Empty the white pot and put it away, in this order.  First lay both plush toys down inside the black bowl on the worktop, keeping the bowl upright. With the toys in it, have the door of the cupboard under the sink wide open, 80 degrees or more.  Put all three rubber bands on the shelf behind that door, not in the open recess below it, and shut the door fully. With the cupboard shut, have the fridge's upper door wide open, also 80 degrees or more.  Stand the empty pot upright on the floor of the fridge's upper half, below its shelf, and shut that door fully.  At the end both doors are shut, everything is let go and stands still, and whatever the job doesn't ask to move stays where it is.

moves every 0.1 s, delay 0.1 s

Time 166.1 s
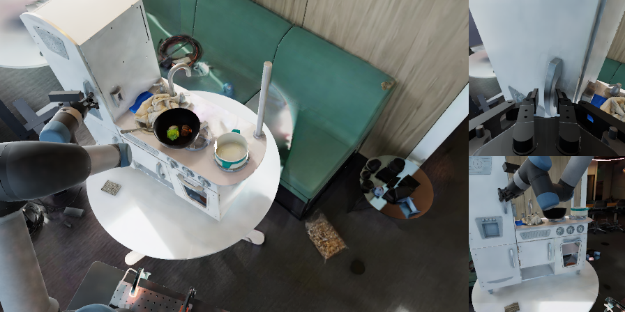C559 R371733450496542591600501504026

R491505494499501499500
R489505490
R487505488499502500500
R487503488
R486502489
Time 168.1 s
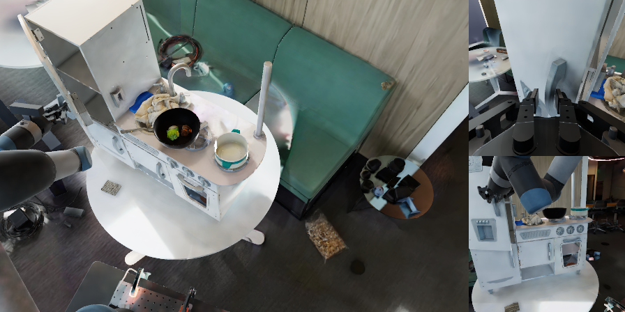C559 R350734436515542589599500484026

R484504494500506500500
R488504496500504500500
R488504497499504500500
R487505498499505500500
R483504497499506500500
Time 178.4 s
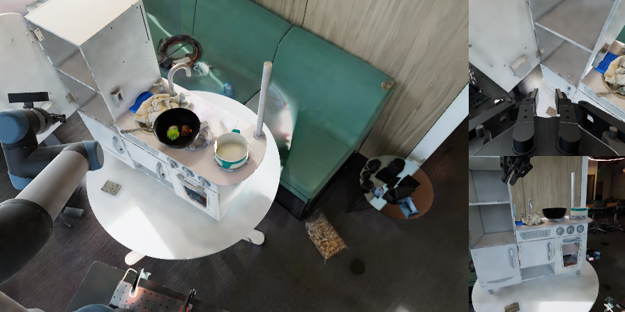C559 R362719414483574566598509515026

R614532549501499501500
R626532541503499502500
R635531531505500501500
R641530520506500501500
R643528507508501500500
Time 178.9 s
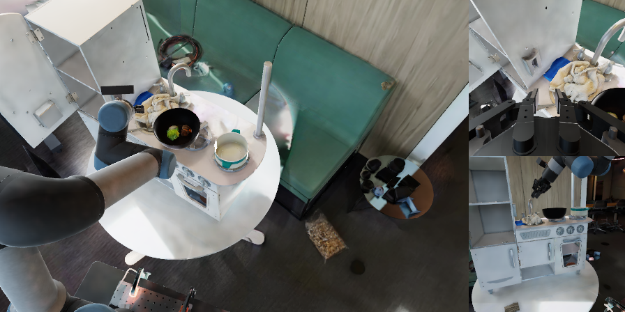C559 R415732433481570568598511516026

R643526494509501500500
R638523482511502499500
R630521473511502498500
R618518465511503497500
R605515461510503496500
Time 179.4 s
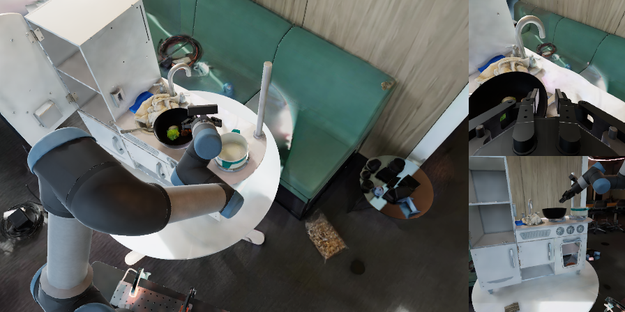C559 R477742428484559579599507515026

R589512460509503496500
R572510463508503496500
R552507470506503497500
R532505481504502498500
R514504492
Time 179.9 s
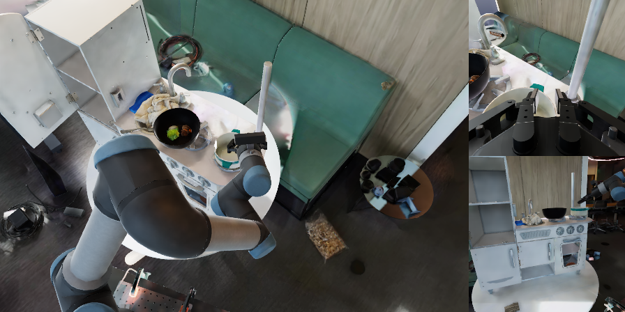C559 R511745413491549587599500510026

R504503498
R500503500
R500502500
R500502500
R500502500
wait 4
R501506499
R501511499
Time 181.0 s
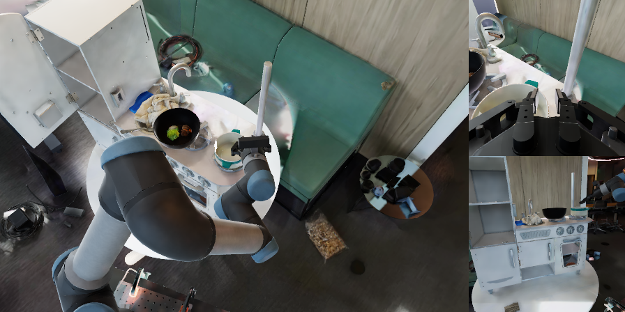C559 R513746412491548587599500510026

R501511499
R501510499
R501509499
R500511499
R500510500
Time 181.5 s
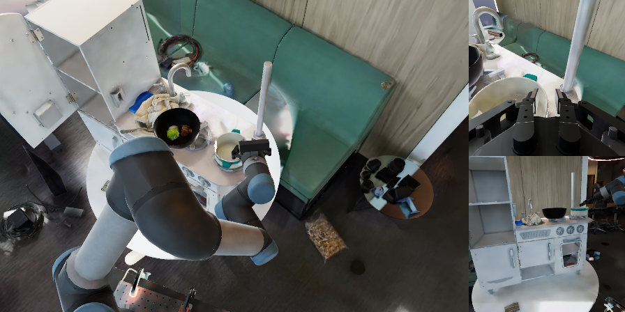C559 R513751411491549587599500510026

R500509500
R500506500
R500502500
hold
R500500500500500500474
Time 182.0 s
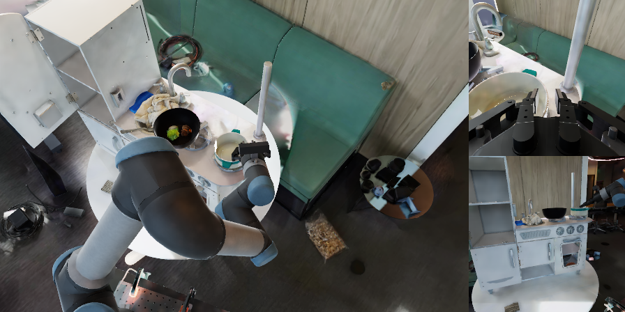C559 R514754411491548587599500510026

R500500500500500500474
R500500500500500500476
R500500500500500500491
R500500500500500500494
R500500500500500500494
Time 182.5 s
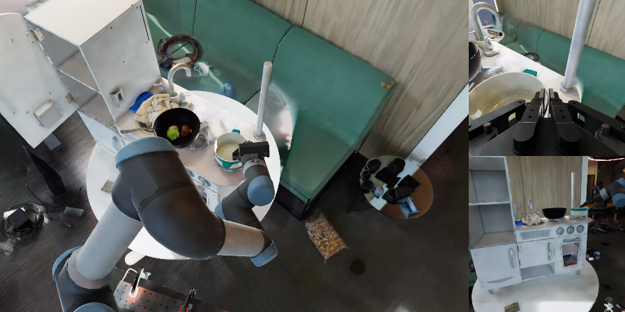C559 R514754411491548587599500510006

R500500500500500500494
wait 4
R500494500
R500488500
R500483500
R500481500
R500486500
R500491500
R500496500
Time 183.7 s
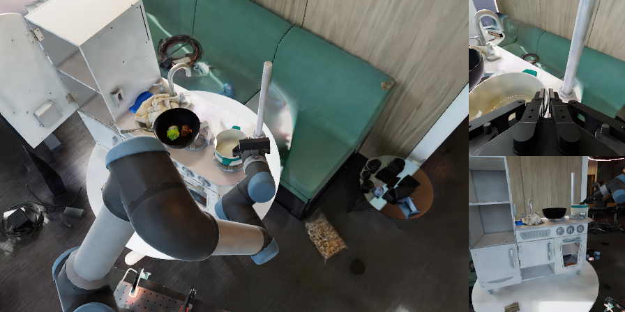C559 R514748411491549587599500510006

R500496500
R500497500
hold
hold
hold
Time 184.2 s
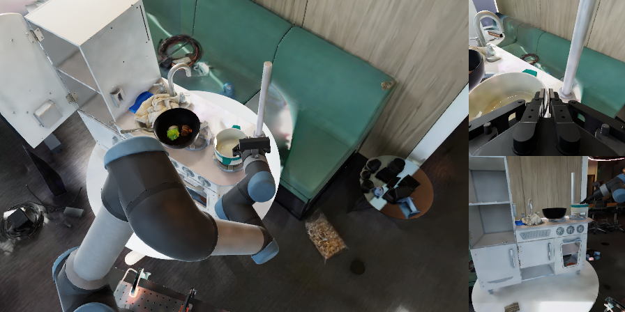C559 R514747411491548587599500510006

hold
R498499500499501500494
R493496501497503500494
R486491503495507500494
R479485504493511500494
R474479503493516500494
R471472500494519500494
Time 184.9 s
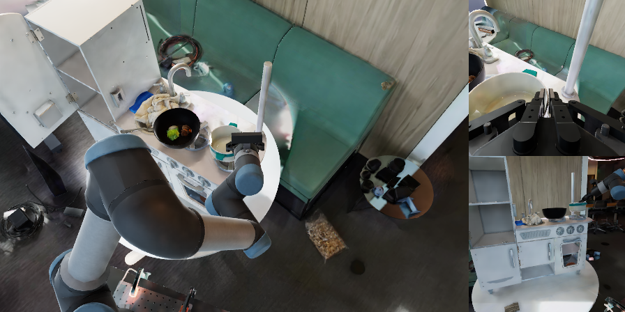C559 R508744412500554584600500500006

R469465496497523499494
R469459492500525499494
R468455487503526499494
R470452483507526499494
R471452479509524499494
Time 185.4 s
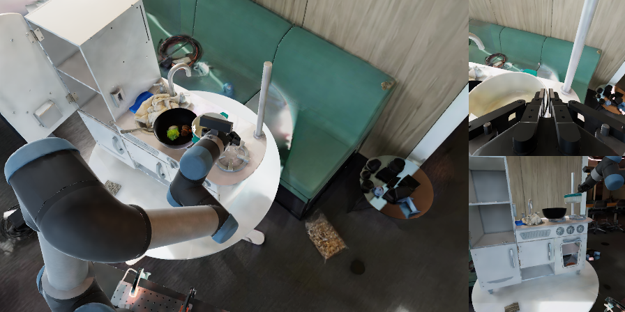C559 R495727409530556577594498465006

R474455477511522500494
R477462477511518501494
R483470481510514501494
R489481488507509500494
R495491495503504500494
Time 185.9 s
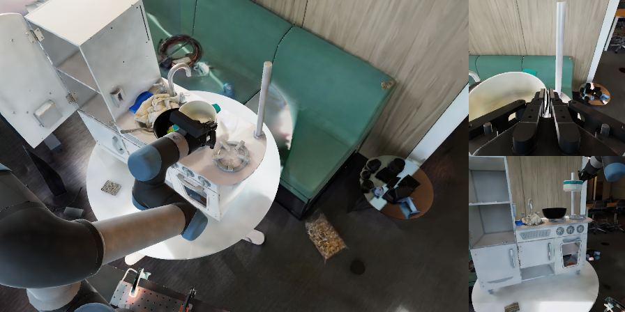C559 R485710399552545572579506439006

R498498499
hold
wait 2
R498502502
R490507509499501502494
R479515519498501504494
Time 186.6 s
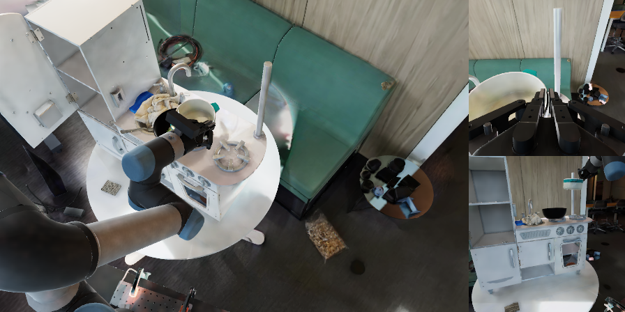C559 R484709399554544572578507438006

R465522529496502506494
R453529535495503506494
R439533539494503505494
R426537539493503504494
R413538537493503502494
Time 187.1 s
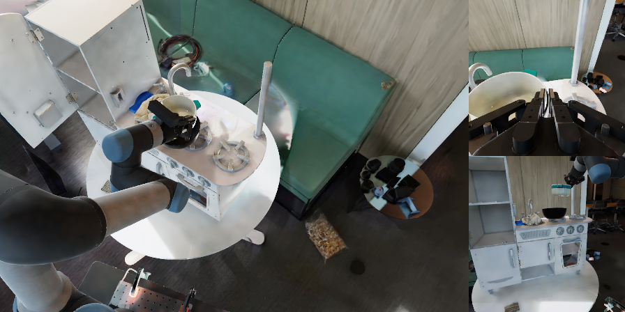C559 R468718410553551568575509434006

R403537532493504500494
R395535525494503497494
R390531517495502494494
R389528508497501492494
R391523500500500491494
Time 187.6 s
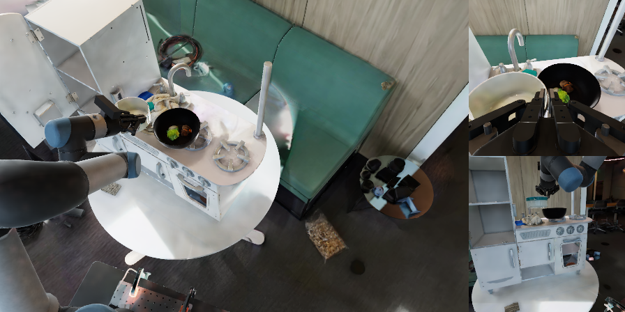C559 R419733423558556560572500431006

R398519493502499491494
R408515488503499491494
R423512486503499492494
R441509487503498494494
R463506491502498496494
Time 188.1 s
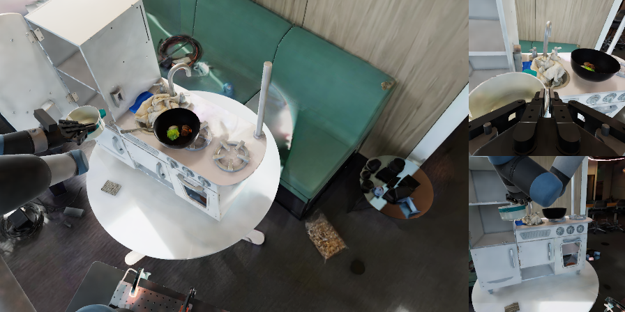C559 R380739420564546562572493431006

R484504496
R496503499
R500503501
R500503501
R500503501
R500503500
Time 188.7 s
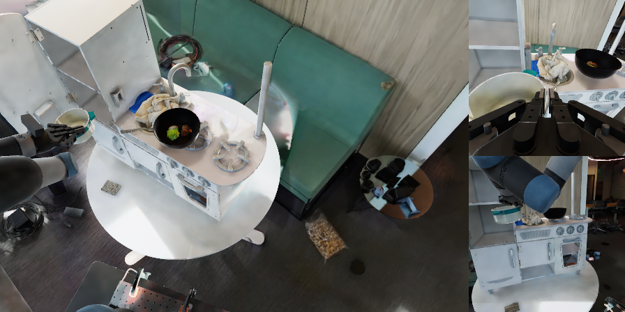C559 R371740418564543564573492432006

hold
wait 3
R499502504
R497507517500501501494
R495515534500503502494
R493525551500504502494
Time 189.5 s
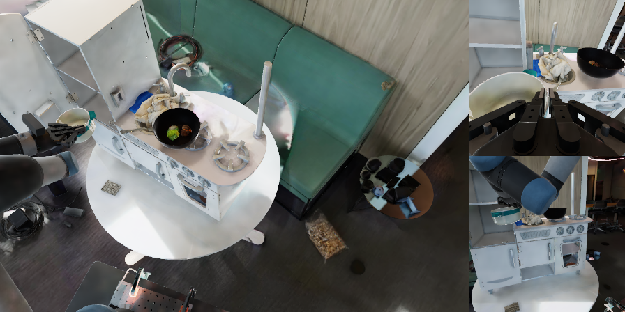C559 R370742421564543563572492432006

R494533561500505503494
R495541568501505503494
R498545569501506504494
R501549567501505504494
R504549561500505504494
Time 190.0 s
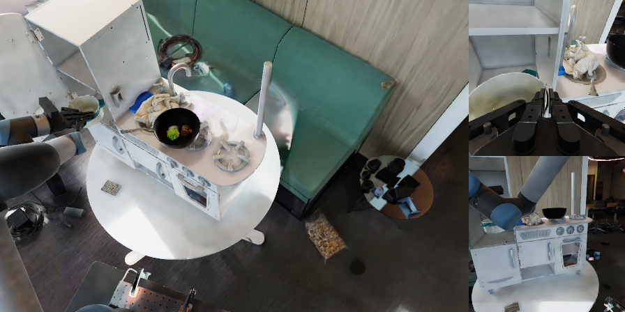C559 R368758449567546559567496426006

R507548554500505503494
R508542543500505503494
R508534532500504502494
R505522519
R502511508
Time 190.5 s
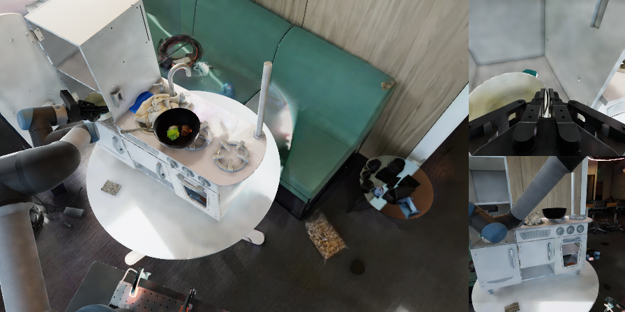C559 R370777470569549554562500422006

R501503501
hold
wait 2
R504501505500501500494
R506502509
R508503512500502500494
